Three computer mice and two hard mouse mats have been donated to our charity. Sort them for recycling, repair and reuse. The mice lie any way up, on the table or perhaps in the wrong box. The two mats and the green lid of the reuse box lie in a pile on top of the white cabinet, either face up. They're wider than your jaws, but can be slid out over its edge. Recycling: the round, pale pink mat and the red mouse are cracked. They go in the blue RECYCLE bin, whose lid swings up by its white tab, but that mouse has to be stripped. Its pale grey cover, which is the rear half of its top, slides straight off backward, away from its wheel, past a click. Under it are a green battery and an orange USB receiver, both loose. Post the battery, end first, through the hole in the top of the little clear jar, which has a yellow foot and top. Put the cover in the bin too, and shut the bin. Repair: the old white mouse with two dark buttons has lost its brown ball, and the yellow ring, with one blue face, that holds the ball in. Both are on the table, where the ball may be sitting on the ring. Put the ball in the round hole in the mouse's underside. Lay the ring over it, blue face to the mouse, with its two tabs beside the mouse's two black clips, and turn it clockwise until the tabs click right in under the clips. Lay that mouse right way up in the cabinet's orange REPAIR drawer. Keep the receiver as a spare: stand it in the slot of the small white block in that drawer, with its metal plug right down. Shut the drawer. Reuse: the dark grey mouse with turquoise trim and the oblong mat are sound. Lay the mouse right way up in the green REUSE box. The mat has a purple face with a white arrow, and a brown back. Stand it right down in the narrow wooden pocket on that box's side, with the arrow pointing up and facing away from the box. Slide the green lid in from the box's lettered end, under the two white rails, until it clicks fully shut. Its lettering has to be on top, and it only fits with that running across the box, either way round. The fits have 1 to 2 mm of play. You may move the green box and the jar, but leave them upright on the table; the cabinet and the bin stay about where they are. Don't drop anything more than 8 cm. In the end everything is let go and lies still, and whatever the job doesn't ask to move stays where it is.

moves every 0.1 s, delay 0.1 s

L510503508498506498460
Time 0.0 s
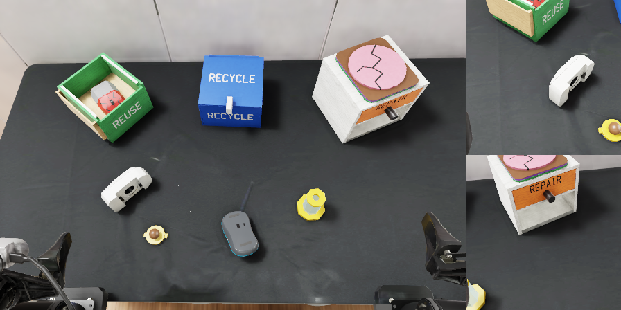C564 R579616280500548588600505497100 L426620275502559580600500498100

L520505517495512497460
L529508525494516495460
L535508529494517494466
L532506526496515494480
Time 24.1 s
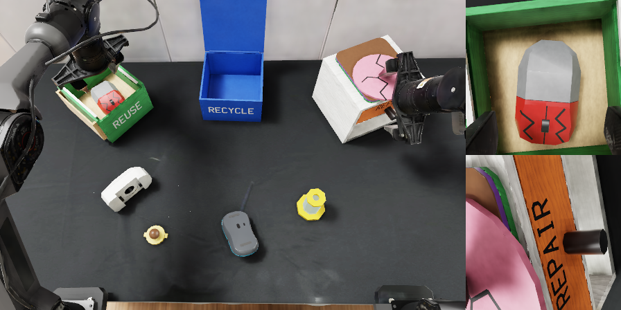C564 R577648350491585552513553416100 L423648369477596519571503571067

R507503493
R506503494
R506504495497502500500
R506504495
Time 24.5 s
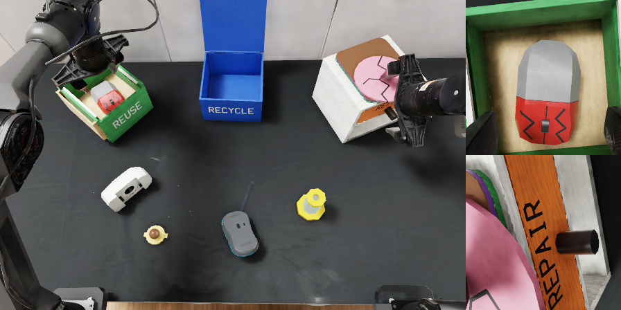C564 R578648349491585552513553416100 L423648369477596519571503571067

R506504495
R505503495
R505503496
R504503496
R504503497
R503503498
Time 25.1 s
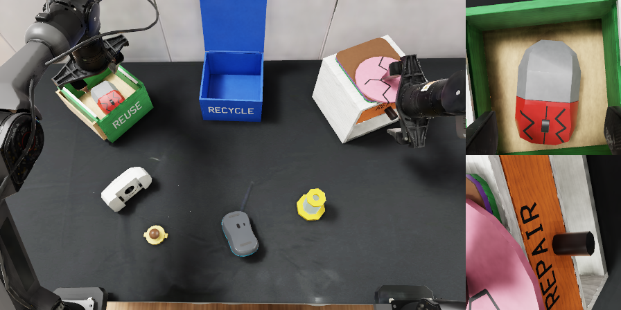C564 R579648348492585552513553416100 L423648369477596519571503571067

R502503498
R502503498
R502503498
R502503498
R502503498
R502503498
R502503498
R502503498
R502503498
R502499498503501500500
R502496498508501501500
R503491499512501501500
R501487502515500501500
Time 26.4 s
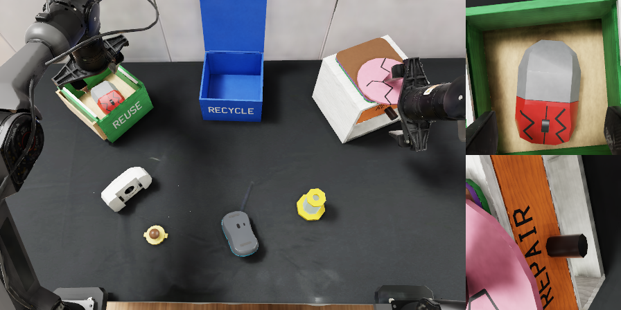C564 R580648346492583555511556418100 L423648369477596519571503571067

R500483505517502500500
R501479508519504498500
R502473512524508496500
R503467515528510495500
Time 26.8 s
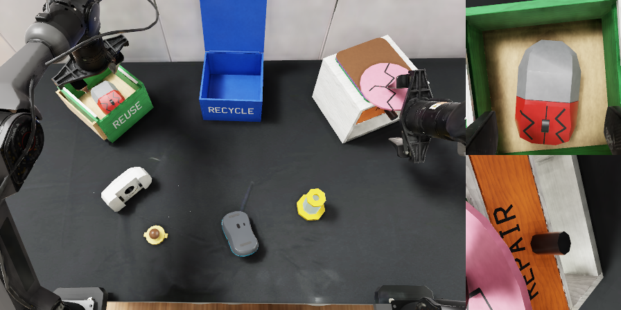C564 R580649343492578562508562422100 L423648369477596519571503571067

R504461518532512496500
R505454520535512497500
R505448522538512499500
R505443523540511499500
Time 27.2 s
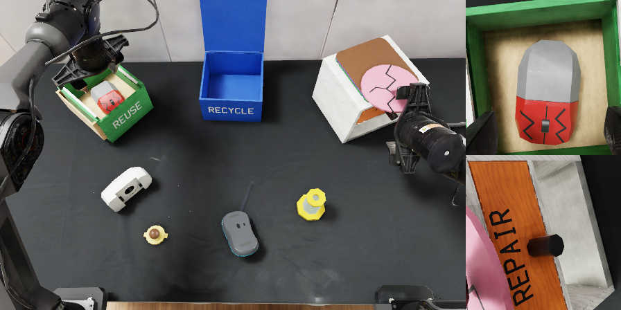C564 R580649341502566575502575434100 L423648369477596519571503571067

R504442522540509500500
R504443520539508501500
R502450522534505500500
R500455523530502499500
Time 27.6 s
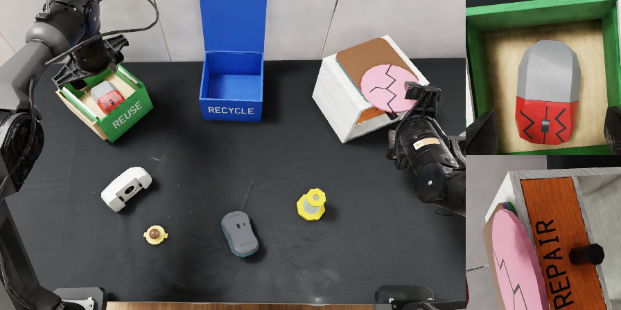C564 R582644343511544589496590456100 L423648369477596519571503571067

R499458524528500498500
R498460520524500498500
R498461517520500498500
R498462514517500499500
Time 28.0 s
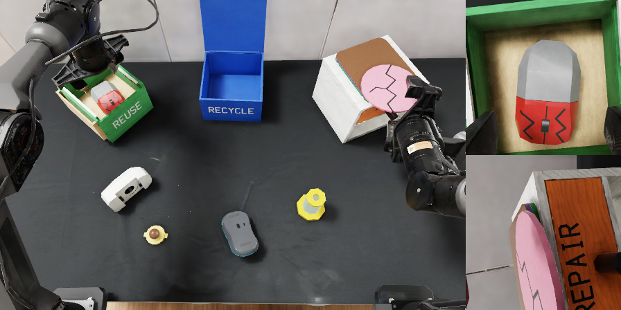C564 R582642347512531594497595469100 L423648369477596519571503571067

R498463513515500499500
R498464512515500499500
R499464512515500499500
R499467511514500499500
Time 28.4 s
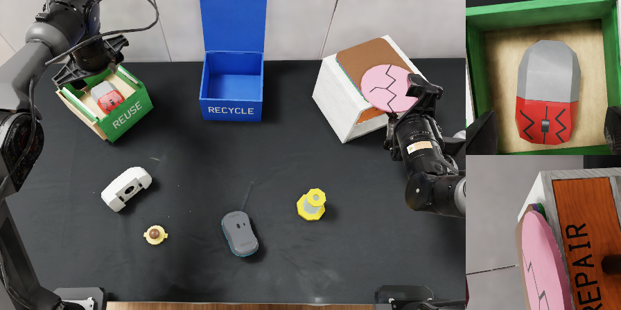C564 R582641347511528595497596472100 L423648369477596519571503571067

R499473509511500499500
R500481505507500499500
R499489502504500500500
R499495501
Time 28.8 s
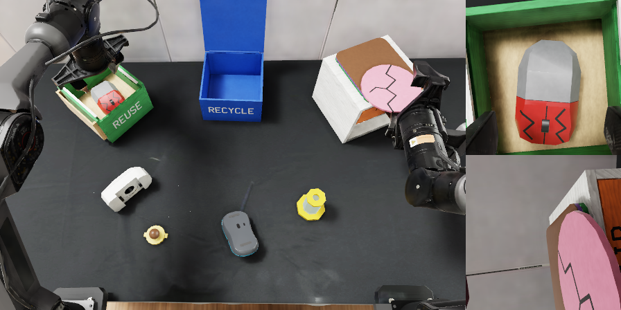C564 R582634350512519598497598482100 L423648369477596519571503571067

R499498500
hold
hold
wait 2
R500501500500500500460
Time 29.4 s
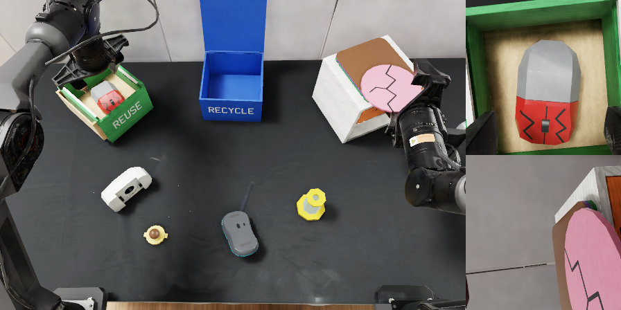C564 R582633350512518598498598482100 L423648369477596519571503571067

R501501500500500500460
R501501500500500500460
R500501500499500500460
R500501500499500500460
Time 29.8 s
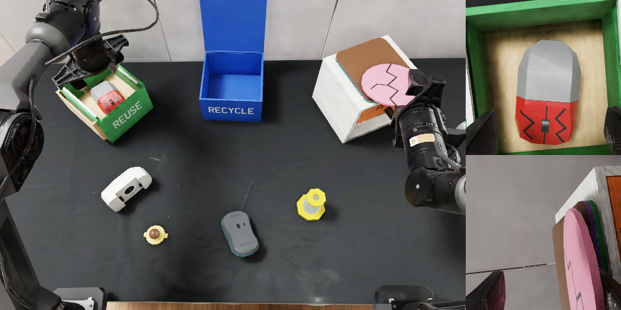C564 R582633350512518598498598482045 L423648369477596519571503571067

R500501500500500500464
R500501500500500500480
hold
hold
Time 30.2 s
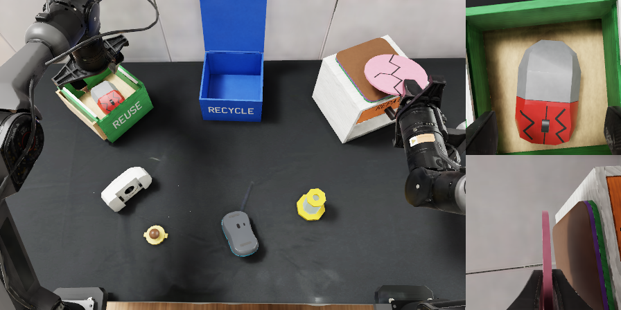C564 R582633350512518598498598482004 L423648369477596519571503571067

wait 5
R498485501
R497470502499499500497
R484468508495494502496
R473474513491490503496
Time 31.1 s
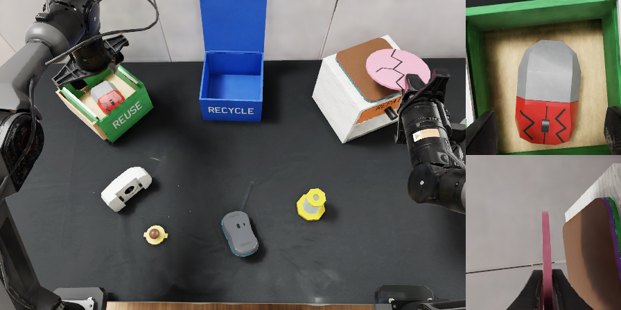C564 R581628351511518598497598483004 L423648369477596519571503571067

R468484514489489503496
R464491514488488502496
R462494515487487502496
R464495513488488502496
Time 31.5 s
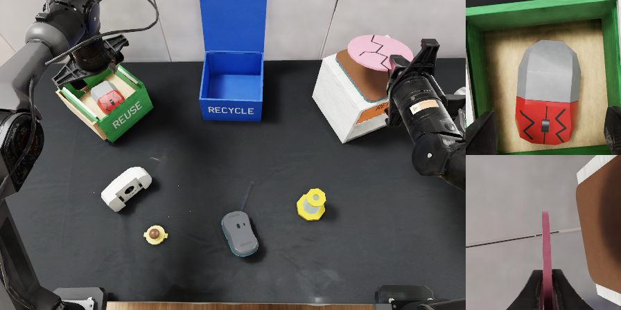C564 R570622357496529595496595470004 L423648369477596519571503571067

R463498513487487501496
R459503514486486499496
R461505513487487499496
R460506512487487498496
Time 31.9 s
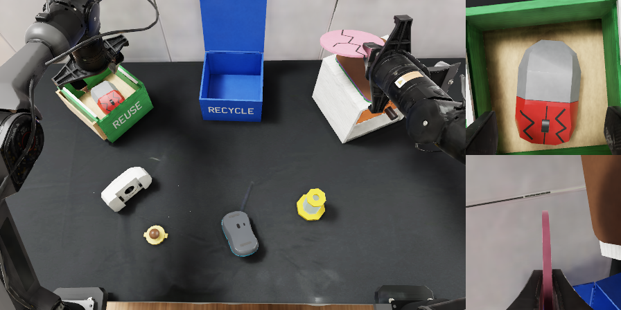C564 R559620361485540591499592460004 L423648369477596519571503571067

R459506512486487497496
R459506511486488497496
R458507510486489496496
R458508510487489495496
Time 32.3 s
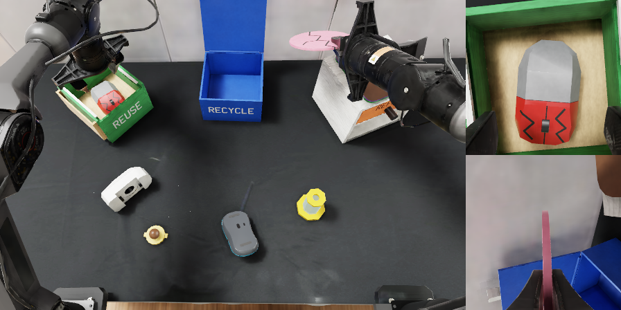C564 R544622367473553580509584447004 L423648369477596519571503571067

R458509511487489494496
R470507506490492495496
R470508505491493495496
R467508507492493494496
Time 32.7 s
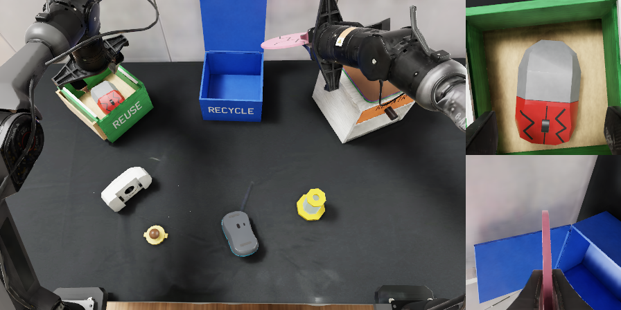C564 R533624371468562572518578440004 L423648369477596519571503571067

R461509509491492493496
R470508505492494494496
R471511504493495494496
R468513506494496494496
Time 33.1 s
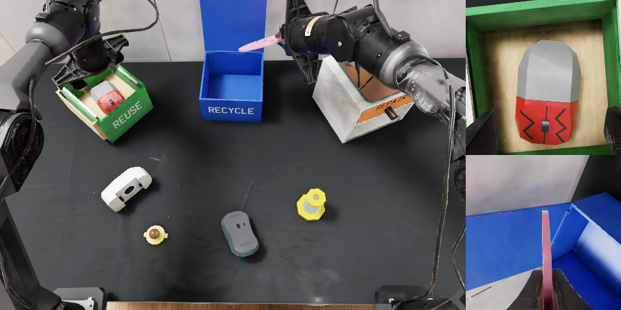C564 R521627375467570564528572436004 L423648369477596519571503571067

R465514507494496493496
R471512504495496494496
R479514502496498495496
R485514501497499496496
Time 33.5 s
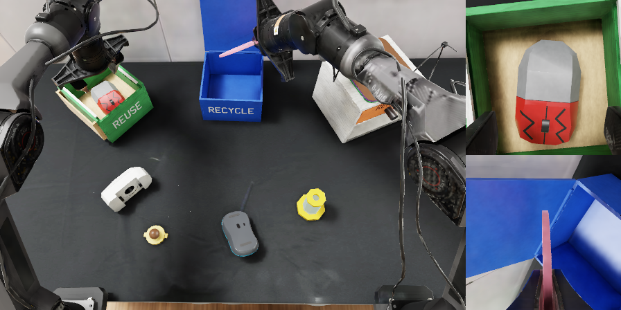C564 R510632377468574559536567435004 L423648369477596519571503571067

R488514501497499496496
R490513500498499497496
R491510500498499497496
R493507500
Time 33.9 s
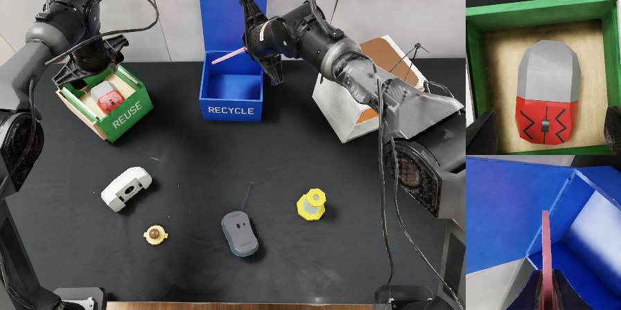C564 R507636378470576558538565434004 L423648369477596519571503571067

R494505500
R495504499
R495504499498500498496
R494505499
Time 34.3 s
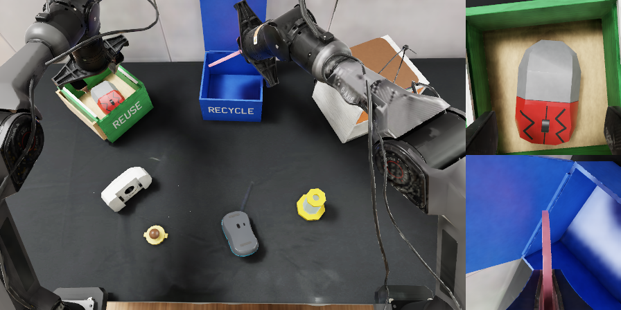C564 R504639379470576557539565434004 L423648369477596519571503571067

R496503498
R498501497
R500499497
R501498497
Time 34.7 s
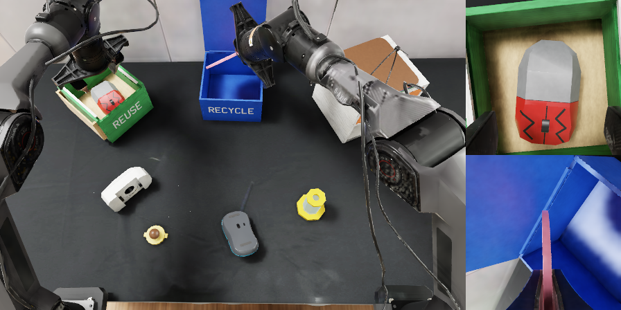C564 R503640379471577557540564434004 L423648369477596519571503571067

R501498497
R501499497
R500498497
R500498498
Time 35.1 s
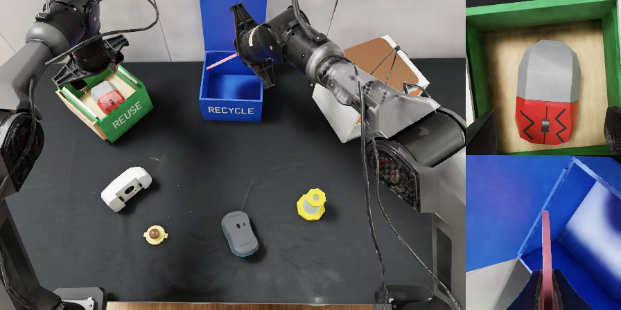C564 R503641379472578556540563433004 L423648369477596519571503571067

R500498499
R500498500
R500498500
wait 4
R499512499
R499526499
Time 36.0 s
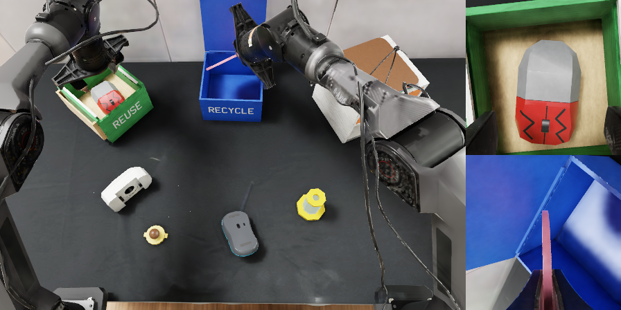C564 R503641379472578556540563433004 L423648369477596519571503571067

R498535499
R497536500
R497534500
R498525500
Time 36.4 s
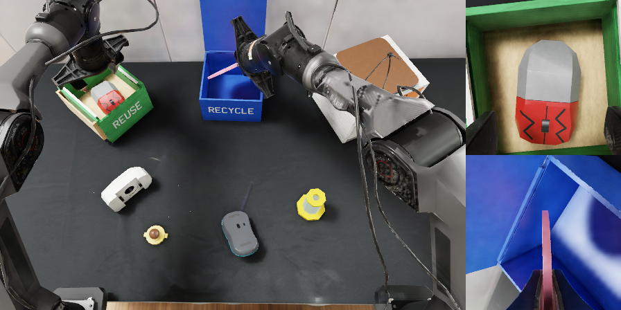C564 R503649378472578556540563433004 L423648369477596519571503571067

R498521500
R498519500
R498520499
R498521499
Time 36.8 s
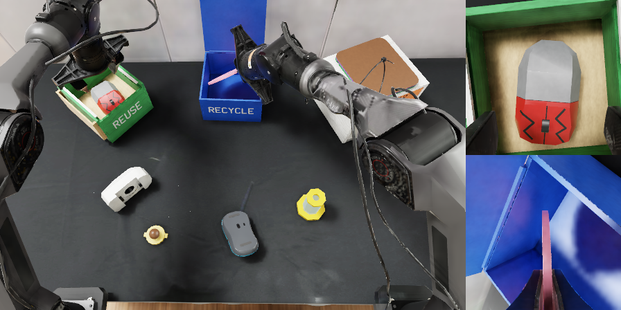C564 R503654378472577557540563434004 L423648369477596519571503571067

R498518499
R499516499
R499516499
R499517499
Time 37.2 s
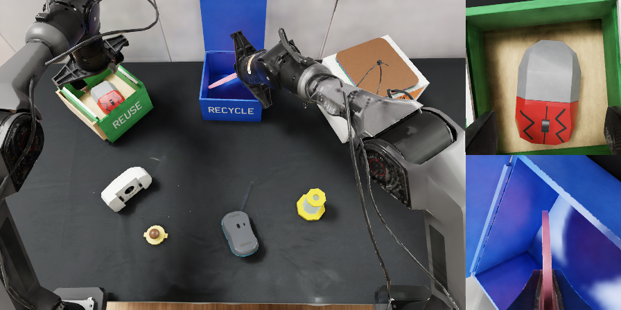C564 R503656378472577557540563434004 L423648369477596519571503571067

R499517499
R499515499
R499512499
R499510499
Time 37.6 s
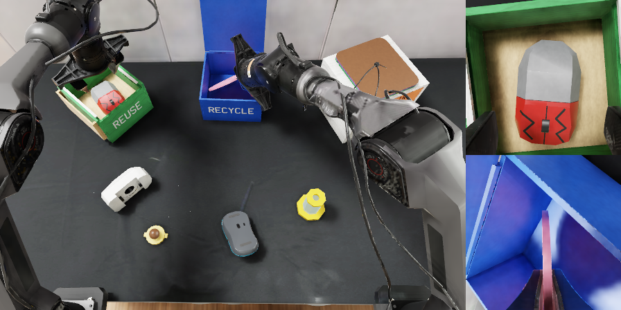C564 R503658378472577557540563434004 L423648369477596519571503571067

R499509499
R499509499
R500508499
R500506499
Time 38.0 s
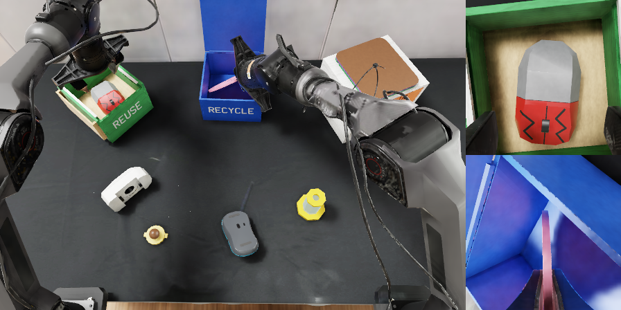C564 R503660378472577557540563434004 L423648369477596519571503571067

R500502500
hold
hold
hold
R500499501501500500514
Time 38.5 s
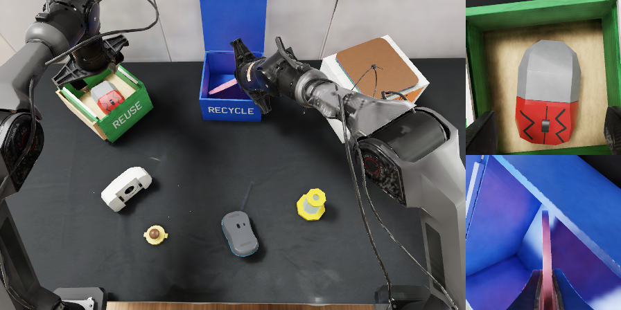C564 R503661378472578556540563433004 L423648369477596519571503571067

R500499500501500500514
R500500500501500500510
hold
hold
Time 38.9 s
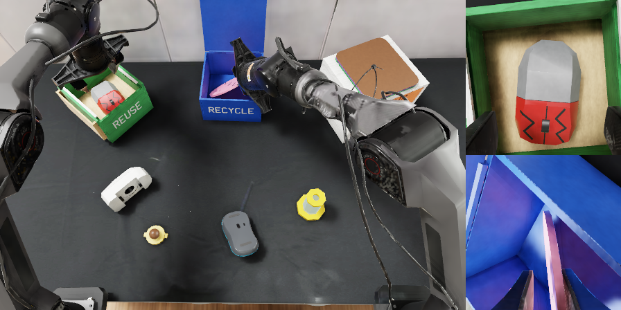C564 R503661378472577557540564434017 L423648369477596519571503571067

hold
hold
hold
R503490493
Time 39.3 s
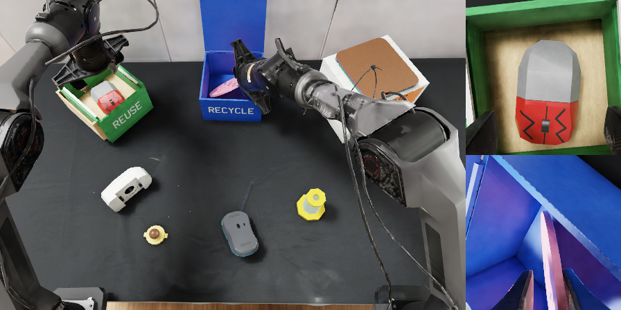C564 R503661378472577557540563434017 L423648369477596519571503571067

R507481487
R509473482
R509469481
R507479486
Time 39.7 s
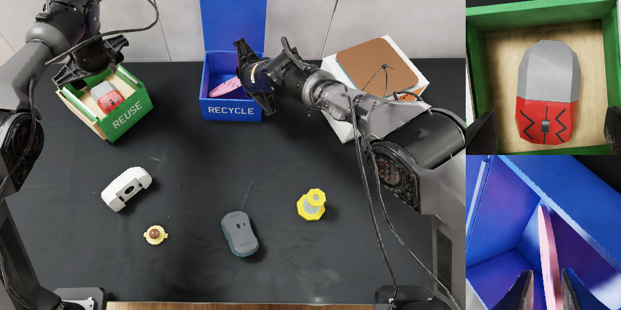C564 R505656373472577557540564434017 L423648369477596519571503571067

R504490492
R503499496
R503502498
R503502498
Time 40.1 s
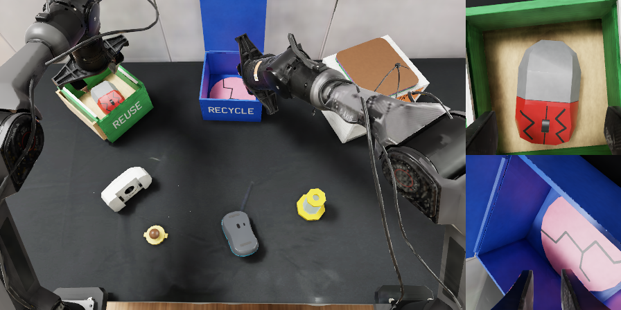C564 R505651371471576558540565435017 L423648369477596519571503571067

R503502498
R503501498
R502501499
hold
hold
